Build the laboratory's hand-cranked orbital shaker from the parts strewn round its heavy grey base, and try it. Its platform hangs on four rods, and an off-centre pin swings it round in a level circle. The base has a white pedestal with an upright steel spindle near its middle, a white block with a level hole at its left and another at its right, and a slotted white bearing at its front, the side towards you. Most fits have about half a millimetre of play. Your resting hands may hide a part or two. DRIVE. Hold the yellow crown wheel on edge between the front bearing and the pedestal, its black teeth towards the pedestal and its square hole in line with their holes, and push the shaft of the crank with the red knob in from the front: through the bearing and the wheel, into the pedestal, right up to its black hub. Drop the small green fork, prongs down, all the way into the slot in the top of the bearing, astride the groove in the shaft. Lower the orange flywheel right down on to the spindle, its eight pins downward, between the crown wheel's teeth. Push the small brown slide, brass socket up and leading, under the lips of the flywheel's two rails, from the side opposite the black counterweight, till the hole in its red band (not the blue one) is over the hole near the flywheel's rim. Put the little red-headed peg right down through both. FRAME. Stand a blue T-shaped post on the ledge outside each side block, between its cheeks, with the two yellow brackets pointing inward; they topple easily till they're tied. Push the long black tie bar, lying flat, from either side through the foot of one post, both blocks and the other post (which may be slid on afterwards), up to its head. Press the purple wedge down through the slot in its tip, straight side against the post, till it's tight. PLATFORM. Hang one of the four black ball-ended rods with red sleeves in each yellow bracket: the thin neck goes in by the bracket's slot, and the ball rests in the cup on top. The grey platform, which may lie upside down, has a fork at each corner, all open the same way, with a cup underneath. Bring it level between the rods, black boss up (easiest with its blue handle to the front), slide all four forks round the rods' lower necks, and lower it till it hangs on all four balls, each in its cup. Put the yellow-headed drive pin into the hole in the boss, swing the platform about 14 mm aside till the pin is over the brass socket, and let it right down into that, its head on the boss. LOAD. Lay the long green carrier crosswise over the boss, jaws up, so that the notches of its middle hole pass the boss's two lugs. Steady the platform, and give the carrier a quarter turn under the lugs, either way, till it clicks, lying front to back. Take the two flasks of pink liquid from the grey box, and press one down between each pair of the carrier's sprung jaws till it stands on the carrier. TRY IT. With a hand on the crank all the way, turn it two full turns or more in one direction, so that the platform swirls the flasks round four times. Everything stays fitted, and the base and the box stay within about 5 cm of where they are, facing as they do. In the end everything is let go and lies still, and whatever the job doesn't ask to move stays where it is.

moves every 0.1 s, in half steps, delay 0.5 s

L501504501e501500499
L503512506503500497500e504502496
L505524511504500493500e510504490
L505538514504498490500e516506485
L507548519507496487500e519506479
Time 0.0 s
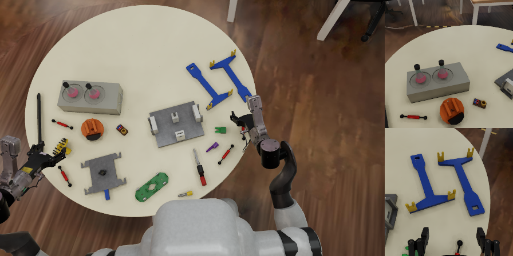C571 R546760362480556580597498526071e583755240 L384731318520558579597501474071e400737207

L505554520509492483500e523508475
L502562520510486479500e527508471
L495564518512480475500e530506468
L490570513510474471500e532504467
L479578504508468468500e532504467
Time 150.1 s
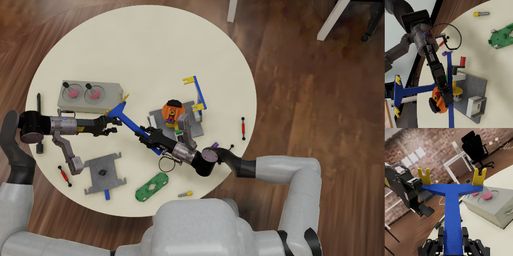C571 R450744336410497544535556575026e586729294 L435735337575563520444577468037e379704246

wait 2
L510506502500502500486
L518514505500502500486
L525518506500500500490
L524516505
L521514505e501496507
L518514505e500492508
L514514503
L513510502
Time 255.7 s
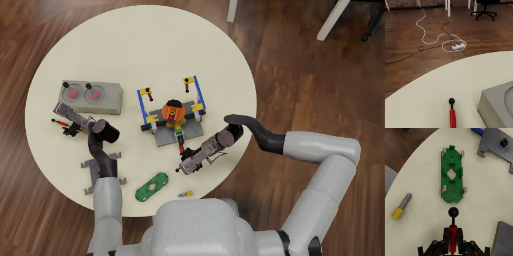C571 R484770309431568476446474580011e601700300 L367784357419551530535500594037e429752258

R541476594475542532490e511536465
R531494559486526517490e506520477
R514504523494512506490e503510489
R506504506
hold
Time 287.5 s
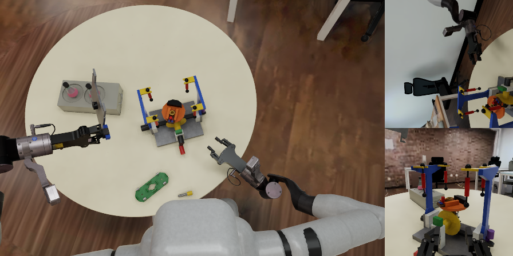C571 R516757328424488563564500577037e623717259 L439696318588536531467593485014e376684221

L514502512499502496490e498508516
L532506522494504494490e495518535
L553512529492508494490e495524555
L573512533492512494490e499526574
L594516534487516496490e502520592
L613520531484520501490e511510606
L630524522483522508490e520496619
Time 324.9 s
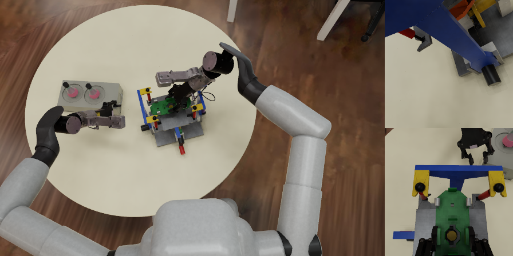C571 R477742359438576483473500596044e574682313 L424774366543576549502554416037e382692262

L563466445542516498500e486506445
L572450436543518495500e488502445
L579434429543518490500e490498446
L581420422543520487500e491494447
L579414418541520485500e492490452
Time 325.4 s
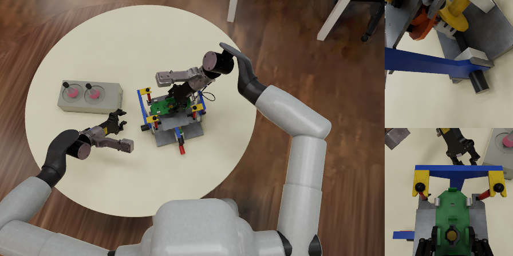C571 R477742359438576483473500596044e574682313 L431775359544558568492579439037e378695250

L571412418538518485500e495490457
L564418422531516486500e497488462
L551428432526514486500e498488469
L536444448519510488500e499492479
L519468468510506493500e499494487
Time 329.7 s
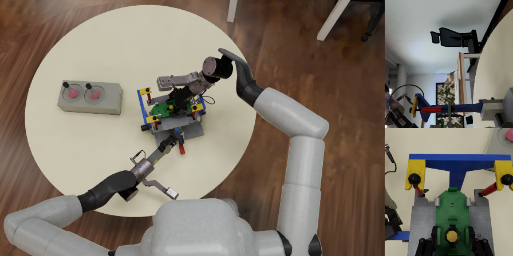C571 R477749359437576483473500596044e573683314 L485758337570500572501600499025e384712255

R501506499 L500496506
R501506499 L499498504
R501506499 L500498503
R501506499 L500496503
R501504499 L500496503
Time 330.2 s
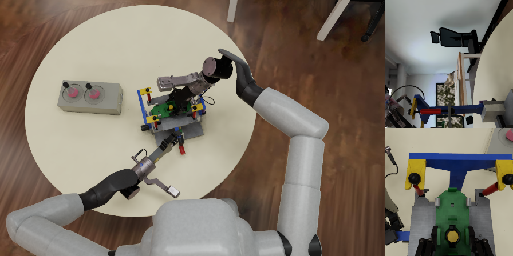C571 R477749359437576483473500596044e573684314 L486758338570500572501600499025e384712256

L500496503
L500496503
L500496503
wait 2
R500504500 L500500500500500500476
R500508500 L500500500500500500476
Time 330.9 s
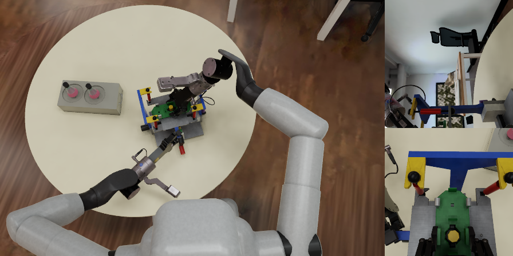C571 R477750359437576483473500596044e573684314 L486758339570500572500600499025e384713256

R500510500 L500500500500500500486
R500508500 L500500500500500500489
R499504501 L500500500500500500489
L500500500500500500489
R499502501500514500490
R499502501500530500490
R501500499500536500490
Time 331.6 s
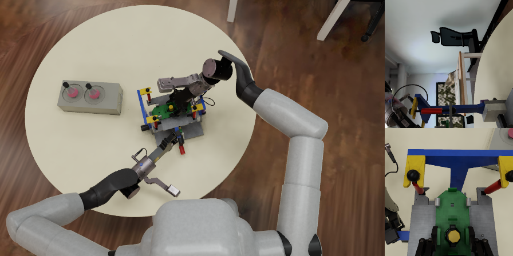C571 R477751359437576483473500596044e573685314 L486758339570500572501600499012e384712256

R503500500500534500490
R503500500500534500490
R503500500500536500490
R503500500500536500490
R501500499499534501490
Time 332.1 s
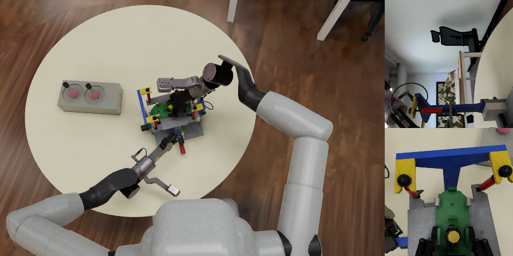C571 R476752359436576492487500599044e577685313 L486758339569500572500600499012e384712256

R503500500499534501490
R503502500500536500490
R503500500500536500490
R501500499500536500490
R503500500500534500490
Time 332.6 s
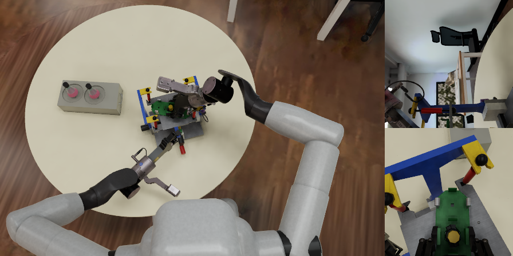C571 R476752360437577512519500598044e585688310 L486758339569500572500600499012e384712256

R500500500501534501490
R500502500501536501490
R499502501500536500490
R500500503500534500490
R501500501500534500490
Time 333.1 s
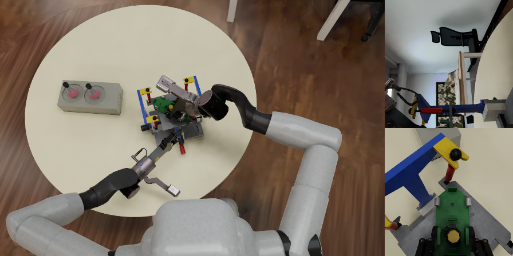C571 R477752360444577532550500587044e587696309 L486758339570500572500600499012e384712256

R501500501500536500490
R500500503500536500490
R500500503501536501490
R500500503501536501490e460486513
R500500503500536500490e457474516
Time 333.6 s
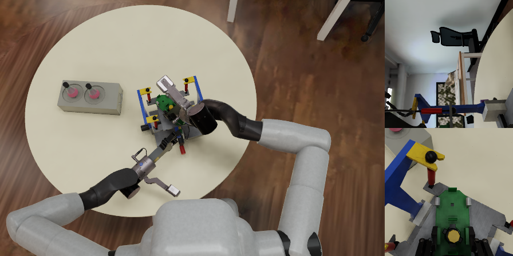C571 R477752360457576548575500567044e583702309 L486758339570500572500600499012e384712256

R503500503500536497490
R500500503501520499490
Re491488503
Re500488503
hold
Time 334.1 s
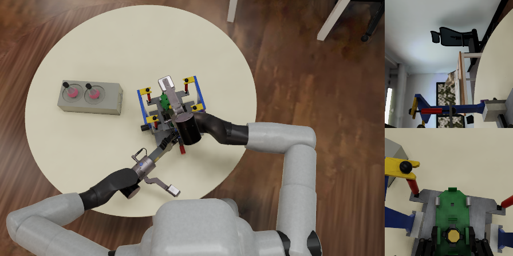C571 R478752360474576560592501539044e574703311 L486758339570500572500600499012e384712256

hold
hold
R501500501499502501514 L500500500500500500526
R501500501499502501510 L500500500500500500526
R501500501500500500508 L500500500500500500521
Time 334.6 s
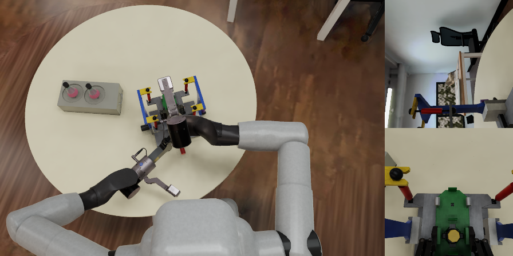C571 R478752360482576563596500528044e569701313 L486758339570500572500600499012e384712256

L500500500500500500506
hold
hold
hold
hold
hold
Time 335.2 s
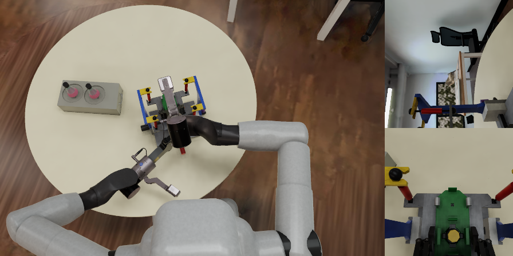C571 R478752360482576562596500527052e568700313 L486758339570500572500600499036e384712256

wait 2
R491476525e489494503
R476426576503500500500e465484506
R467386607e445474509
R474402586500502503500e450476506
R487452538e474488502
R493490507
R496500496
R497500497
R497500497
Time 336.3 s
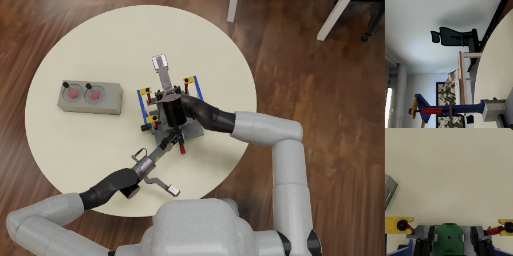C571 R475738375483575563596499528052e563698314 L486758339570500572500600499037e384712256

R497500497
R497500497
R497500497
R497502497
hold
R510494507501502501500e508498500
R545474532508506503500e538494499
R595446561520510506500e576488496
R641420581528516506500e609482487
R668402580535518505500e625478474
R678390567538518505500e629476462
R676390545537518504500e624478450
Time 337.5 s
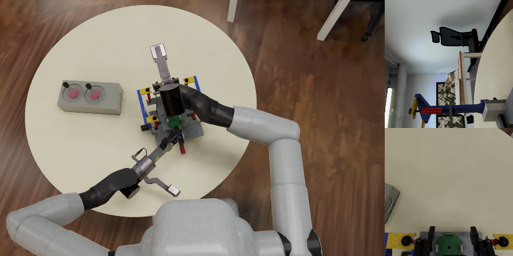C571 R475733379482575564596500527052e563696314 L486758339570500572500600499037e384712256

R658400526534516501500e606480446
R624420511527512499500e582484452
R578450503516508499500e550490466
R533476499506502500500e522496485
R507492499
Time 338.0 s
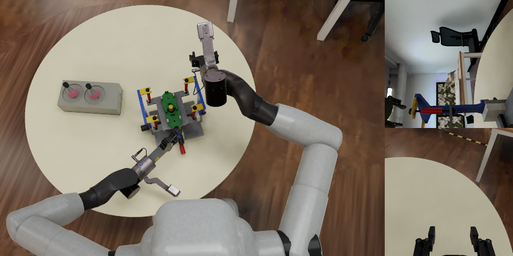C571 R511711396489554583599498514052e588692309 L486758339570500572500600499037e384712256

hold
hold
hold
R492532489494498497500e500502500
R473614454476494492500e500504500
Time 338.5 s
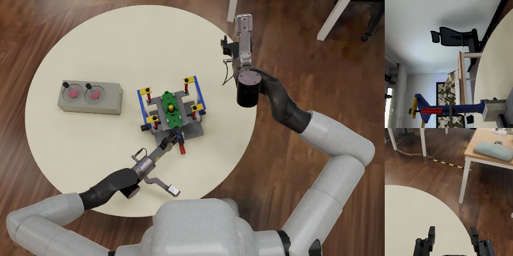C571 R533697398495540591600497507052e603689300 L486758339570500572500600499037e384712256

R461712404452490488500e501506499
R473770354435490482500e501508499
R501770322431494477500e503510497
R522722324440496478500e503508497
R525640373459498484500e503506497
R517558445482500493500e501502499
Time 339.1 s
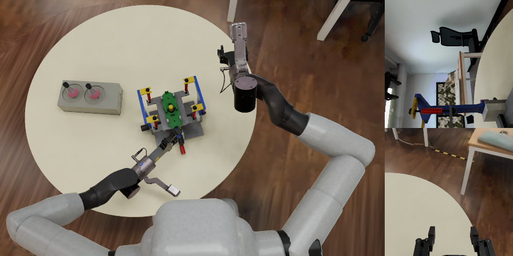C571 R529712392494551586599495510052e603689300 L486758339570500572500600499037e384712256

R506514489
hold
hold
hold
R492508494501500501500e497506503
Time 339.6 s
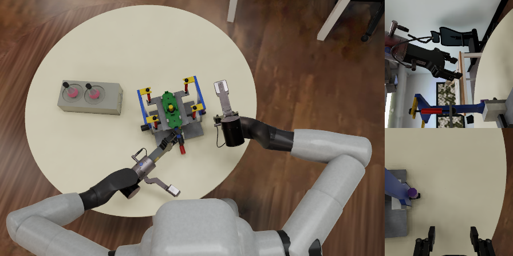C571 R530763356501585553597487519052e604691300 L486758339570500572500600499037e384712256

R465528478504498507500e487522507
R426554449505494514500e474542514
R394572416505490523500e463562516
R375570390505488531500e457574513
R368558371501488538500e456578506
R377540369498490541500e458574499
R400522385495492535500e465562495
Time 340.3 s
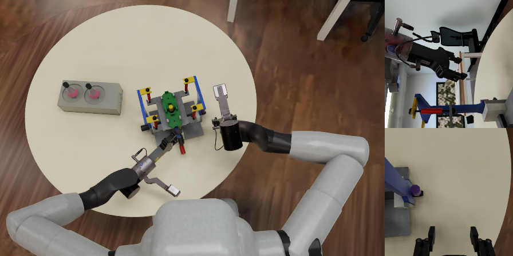C571 R526766354498583555598490518052e602694300 L486758339570500572500600499037e384712256

R437510420495494524500e477542494
R474504461497496508500e490518498
R493502487
R496500496
R497498497
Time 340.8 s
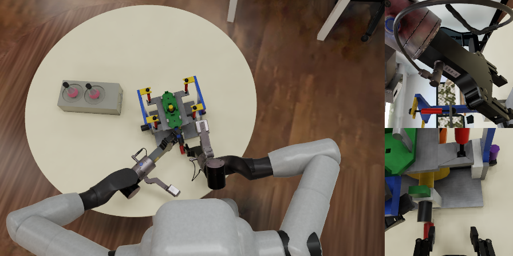C571 R495778327468575558594522525052e593710302 L486758339570500572500600499037e384712256

hold
hold
hold
hold
hold
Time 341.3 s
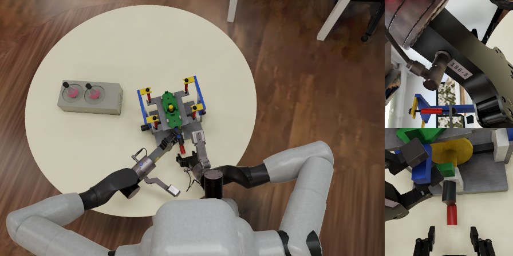C571 R492779322464574557593526526052e591714302 L486758339570500572500600499037e384712255

hold
L479502481e488490481
L442502442e469468444
L431504431e466460433
L460506458e481476460
L490502487
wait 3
L456502518508500514500e492482483
L353502552520498547500e476442446
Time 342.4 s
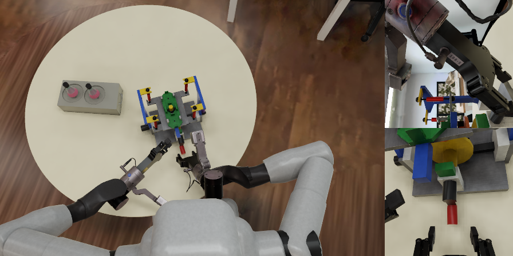C571 R491779322464574557593525526052e591714302 L477757329570500572500600500037e379706246

L252498580525490575500e471414412
L262488567520484567500e482426418
L373484533509490533500e492464457
L469490508501498507500
L500496503
L499496504
L499496504
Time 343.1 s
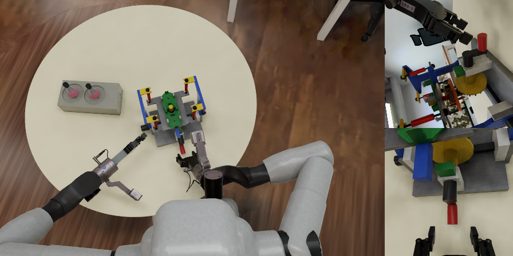C571 R491779322464574556593526526052e591714302 L441758339564518575461592511037e376697237

L499496504
L499496504
L500496503
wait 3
L500502506500500503500e501502504
L501512518497504511500e500504514
